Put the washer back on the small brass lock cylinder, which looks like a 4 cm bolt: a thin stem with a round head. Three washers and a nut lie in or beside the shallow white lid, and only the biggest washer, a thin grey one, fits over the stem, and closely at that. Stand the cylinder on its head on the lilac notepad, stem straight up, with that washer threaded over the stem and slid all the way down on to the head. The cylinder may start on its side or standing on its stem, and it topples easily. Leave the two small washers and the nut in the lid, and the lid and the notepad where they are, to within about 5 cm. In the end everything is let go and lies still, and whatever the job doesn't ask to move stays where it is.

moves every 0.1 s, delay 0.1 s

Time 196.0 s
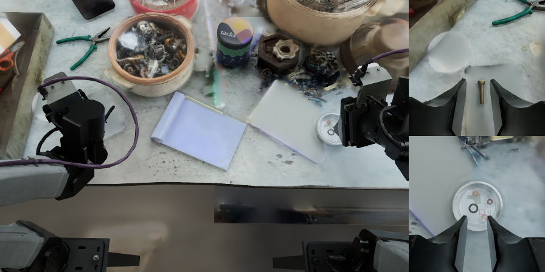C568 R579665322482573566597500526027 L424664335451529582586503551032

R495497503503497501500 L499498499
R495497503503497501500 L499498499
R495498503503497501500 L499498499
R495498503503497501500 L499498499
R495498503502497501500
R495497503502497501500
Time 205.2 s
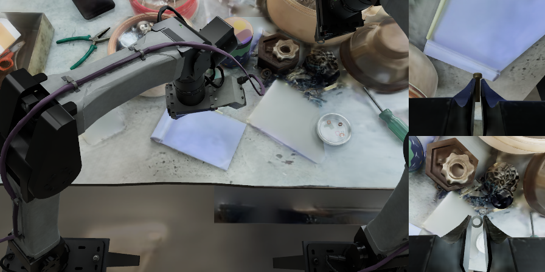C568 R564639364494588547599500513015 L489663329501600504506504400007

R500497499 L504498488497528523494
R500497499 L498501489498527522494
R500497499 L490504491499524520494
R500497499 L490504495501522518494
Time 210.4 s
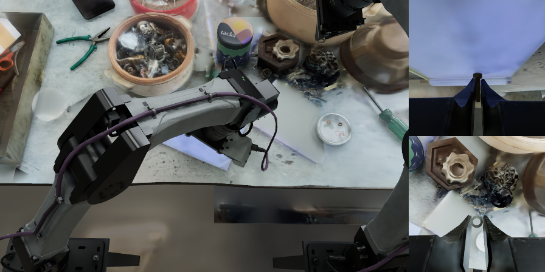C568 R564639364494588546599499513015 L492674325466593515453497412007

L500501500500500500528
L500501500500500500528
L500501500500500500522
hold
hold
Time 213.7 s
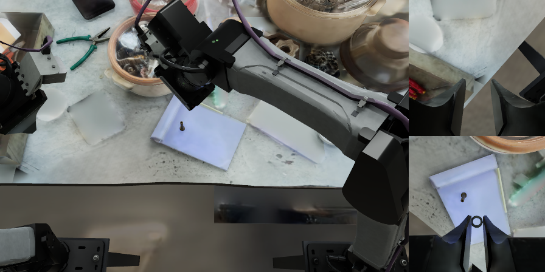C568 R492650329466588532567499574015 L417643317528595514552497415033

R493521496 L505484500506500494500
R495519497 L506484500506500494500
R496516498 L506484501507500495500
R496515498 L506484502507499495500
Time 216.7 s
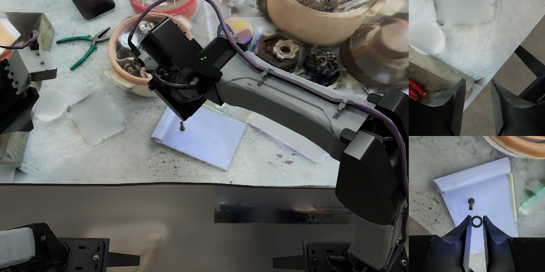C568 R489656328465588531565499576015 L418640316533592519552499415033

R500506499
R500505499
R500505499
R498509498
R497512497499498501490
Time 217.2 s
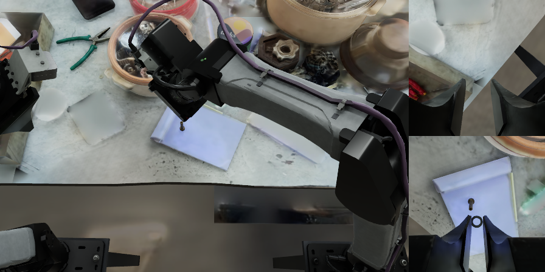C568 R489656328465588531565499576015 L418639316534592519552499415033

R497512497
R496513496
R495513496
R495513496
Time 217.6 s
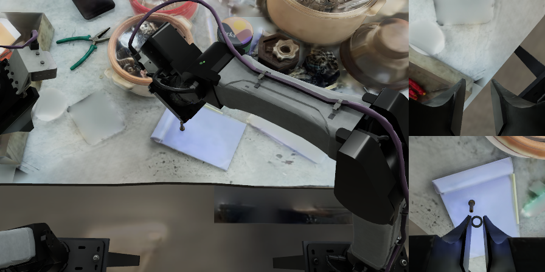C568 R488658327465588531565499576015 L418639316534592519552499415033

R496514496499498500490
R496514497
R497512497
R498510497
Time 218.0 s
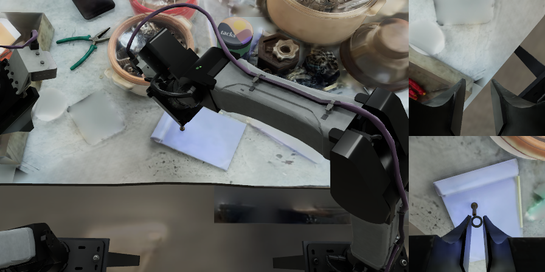C568 R487661327465588531564499577015 L418639316534592519552499415033

R499507498
R500506499
R500506498
R500506498
R500506498
R500506498
R500506498
R500506498
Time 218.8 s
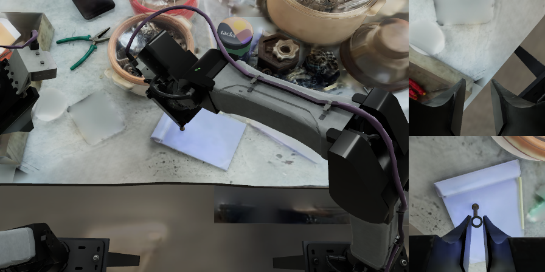C568 R487661327464588531564499577015 L418639316534592519552499415033

R500505498
R500504499
R499502499
hold
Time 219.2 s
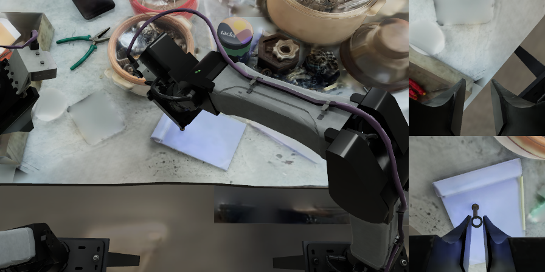C568 R487662326465588530564499577015 L418639316534592519552499415033

hold
hold
R500502499499501501490
R499503498498503502490
R499503498498503502490
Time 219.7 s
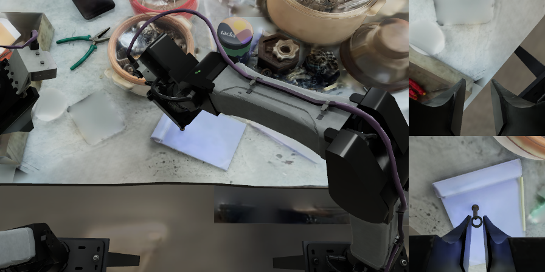C568 R487663326465588531564499577015 L418639316534592519552499415033

R498500499499503502490
R498499499499502502490
R498499499
R498499499
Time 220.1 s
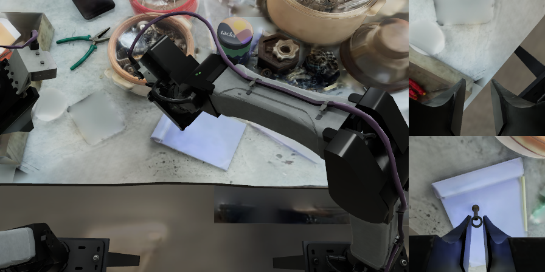C568 R487664326465588531565500576015 L418639316534592519552499415033

R499498499
R499498499
R499498499
R499498499
R499498499
R499498499
R499498499
R499498499
R499498499
R499498499
R499498499
hold
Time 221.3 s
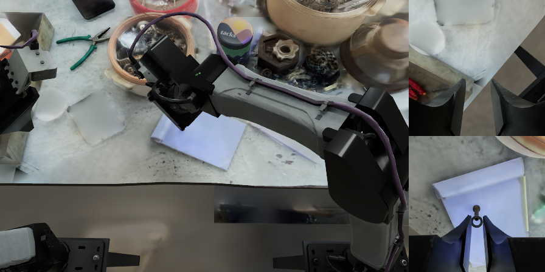C568 R487664326464588530566501576015 L418639316534592519552499415033

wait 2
R500501501
R501503501501498499490
R500503501
R501504501
R500505501
R500507501
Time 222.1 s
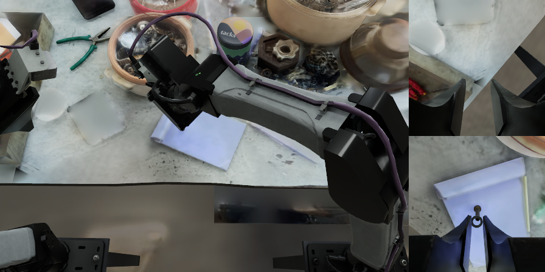C568 R487664326464588530566501575015 L418639316534592519552499415033

R500507502
R500509502
R500508502
R501508501
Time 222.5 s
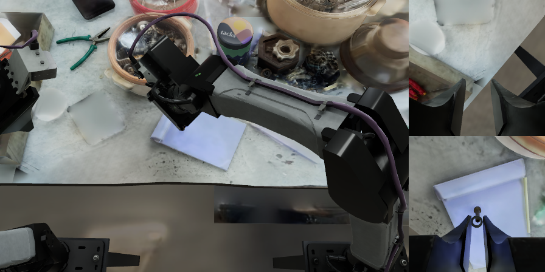C568 R486664326464588530566501575015 L418639316534592519552499415033

R501507501
R501506501
R501505501
R501505501
R501505501
R501505501
R501506501
R501505501
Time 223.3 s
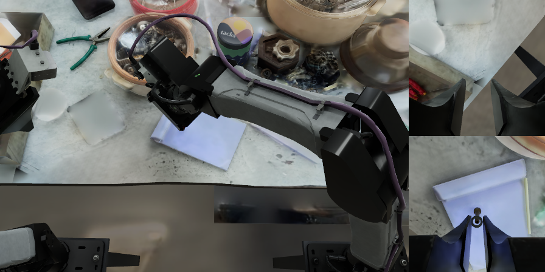C568 R486665326464588530566501575015 L418639316534592519552499415033

R501503501
R501502501
R501502501
R501503501
R501502501
R501502501
R501502500
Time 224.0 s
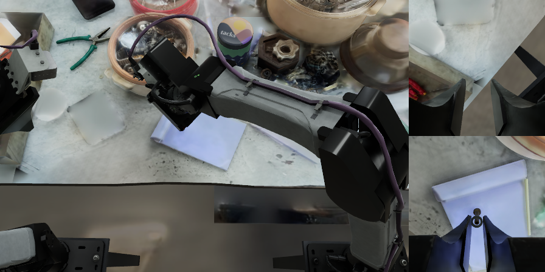C568 R486666326464588530565501576015 L418639316534592519552499415033

R501502500
R501502500
R501502500
R501502500
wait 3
R500502501
R500503501
R499503501
R499503501
R499503501
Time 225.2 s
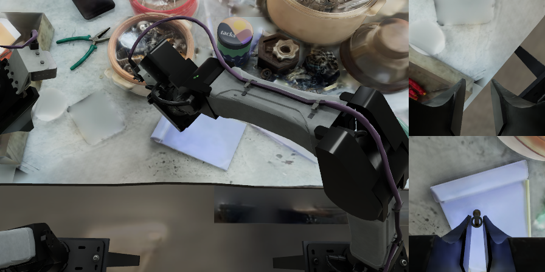C568 R486667326464588530565500576015 L418639316534592519552499415033

R499503501
R499501501502501503490
R499499501504501505490
R499497501506501506490
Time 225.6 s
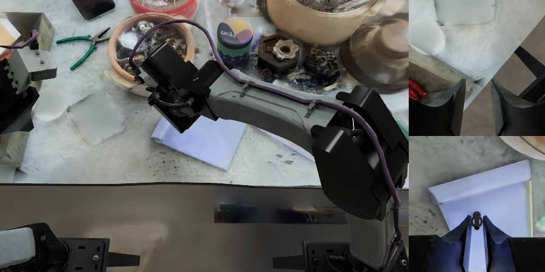C568 R486670326464589530565500576015 L418639316534592519552499415033

R497489503508501509490
R497484503508500510490
R497484502508500510490
R497484502508500510490
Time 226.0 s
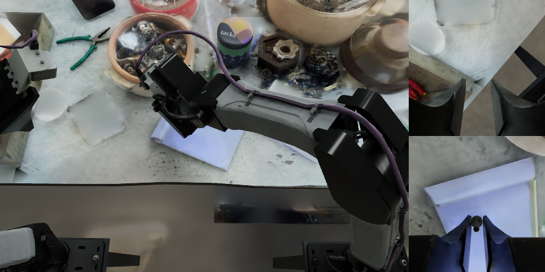C568 R487672326459585534564500576015 L418639316534592519552499415033

R497485502509501510490
R497485502509501509490
R497486502508501509490
R497486502508501509490
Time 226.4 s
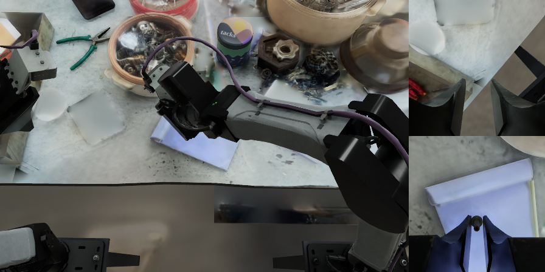C568 R487672326453580539564500577015 L418639316534592519552499415033

R497487502509501510490
R497490502507501508490
R496493502505501505490
R496495503503501503490
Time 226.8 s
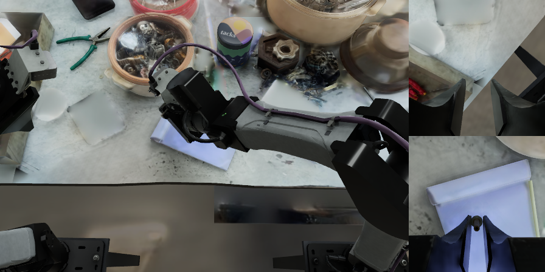C568 R487672326448574543564501577015 L418639316534592519552499415033

R497497503503501503490
R497500502503501502490
R497502502502501502490
R498503501
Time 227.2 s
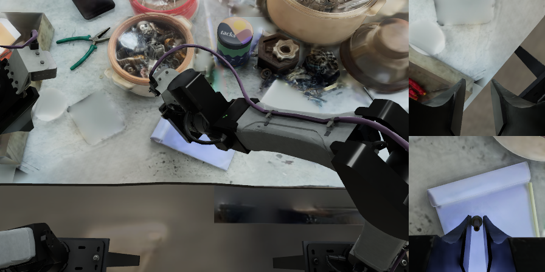C568 R487672326447573544564500577015 L418639316534592519552499415033

R499503501
R499503501
R499503501
R500503500
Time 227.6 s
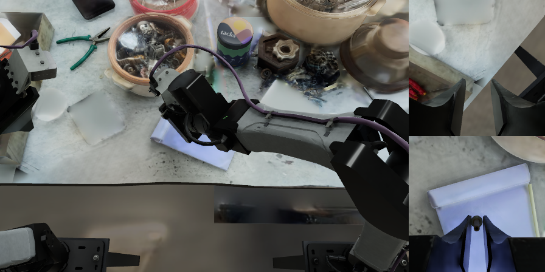C568 R486672326446572545564500577015 L418639316534592519552499415033

R500503500
R500503500
R500503500
R500503500
R500503500501501500509
R500503500
R500503500
R500503500
R500503500
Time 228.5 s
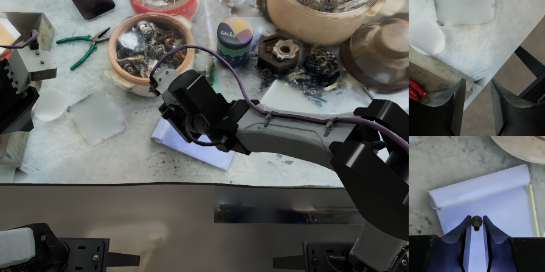C568 R486672326446571545564500577015 L418639316534592519552499415033

R500503500500501500514
R500503500
R500501500500501500496
R499498502501501500487
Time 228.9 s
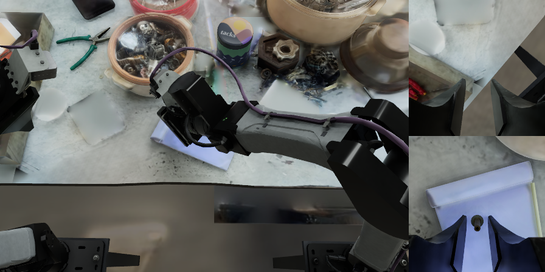C568 R487673326447572544564500577027 L418639316534592519552499415033

R499498502501501501491
R499498501
R499498500
R499498500
R499498500
R498498500
R498498500
R498498500
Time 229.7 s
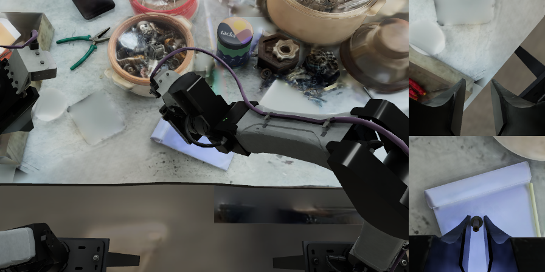C568 R487673326447572545565500576016 L418639316534592519552499415033

R498498500
R498498500500500501518
R498498500500500501518
R499498500500500500512
R500498501
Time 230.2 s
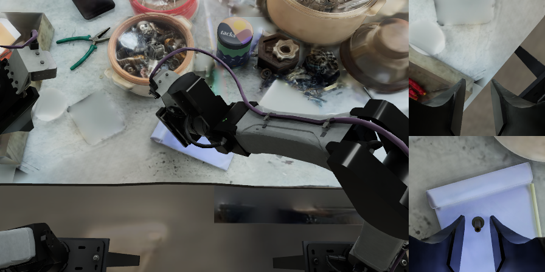C568 R486673326447572545564500577034 L418639316534592519552499415033

R500498501
R500498501
R500490501
R500482501
R503468499
R505453497
R510441493
R512431491502501503500
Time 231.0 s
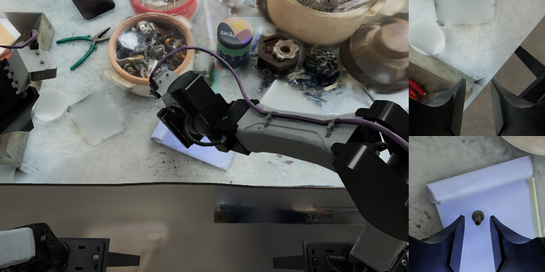C568 R488671324449574543564500577034 L418639316534592519552499415033

R515433489503501504500
R517442487502501503500
R517453487
R517461487
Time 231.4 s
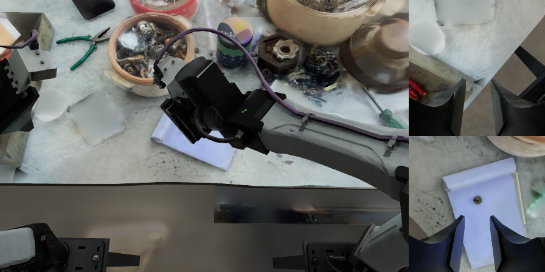C568 R492656321447572545564500577034 L418639316534592519552499415033

R514468489
R512471491
R509475494
R507476495
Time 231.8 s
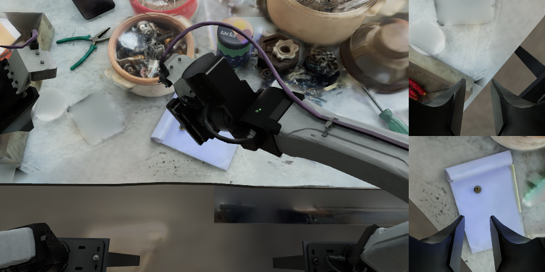C568 R495651319448573544564500577034 L418639316534592519552499415033

R505478497
R503478498502500503500
R502478499502500503500
R502478499502500503500
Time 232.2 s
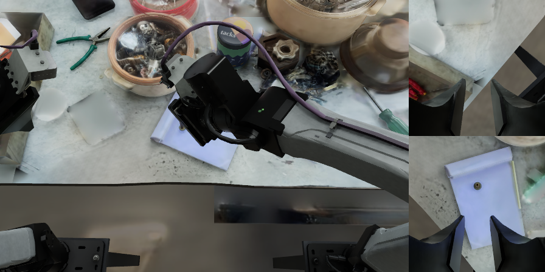C568 R496651318448574543564500577034 L418639316534592519552499415033

R502478499502501503500
R501478500502501503500
R501477500503501504500
R501477500503500504500
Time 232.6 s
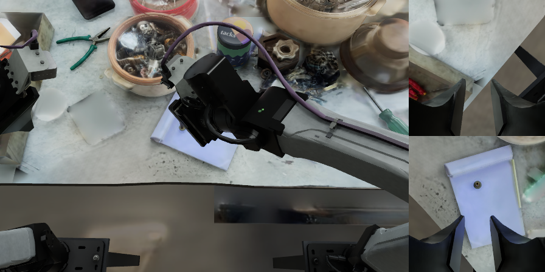C568 R496651318449574543564500577034 L418639316534592519552499415033

R501477500503500504500
R501477500503500504500
R501478500503501504500
R501478500503501504500
R500481500502501503500
R500486500
R500488500
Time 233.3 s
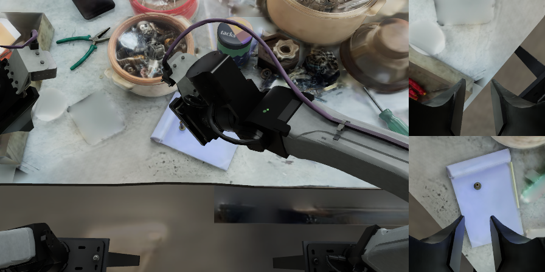C568 R497648318448573544564500577034 L418639316534592519552499415033

R500487501
R500487501
R500487501
R500487501
R500487501
R500487501
R500487501
R500487501
R499487501
R498487502
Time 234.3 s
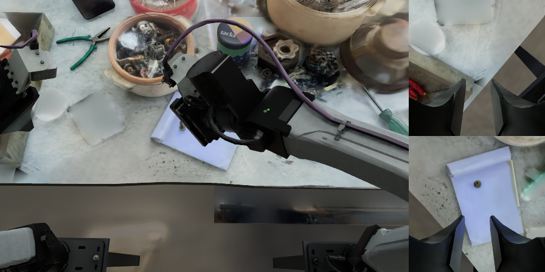C568 R497648317448573544564500577034 L418639316534592519552499415033

R498490502
R499495501
R500497501
R500497501
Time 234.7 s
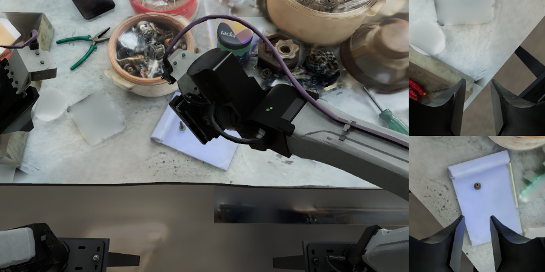C568 R497646317447572545564500577034 L418639316534592519552499415033

R500496501
R500496501
R499496501
R499496501
R499496501
R499496501
R499496501
R499496501
R499496501
R499497501
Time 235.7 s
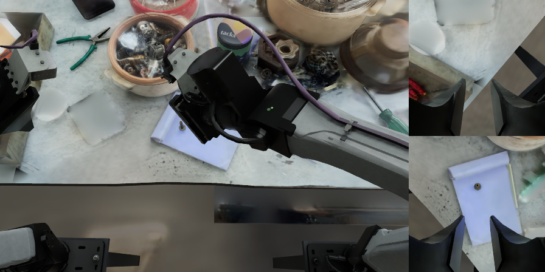C568 R497645317447572545564500577034 L418639316534592519552499415033

done
